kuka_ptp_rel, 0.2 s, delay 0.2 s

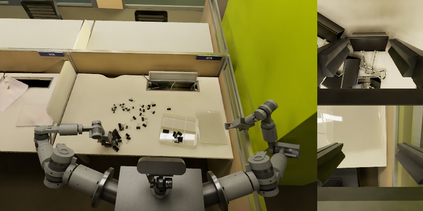R joints 128 -43 -79 -114 65 134 43, 402 -478 272, 24 3 -97, -4 -100 -4, 74. L joints 47 44 -16 -108 -56 73 107, 357 407 16, 0 0 -100, 9 100 0, 60. Camera -178 8 1437, 54 1 -84, 4 -100 1

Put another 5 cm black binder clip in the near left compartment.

L: PTP_REL {A1 -0.11, A2 0.04, A3 -0.11, A4 0.09, A5 -0.07, A6 -0.10, A7 0.15}
L: GRIP(37.4)
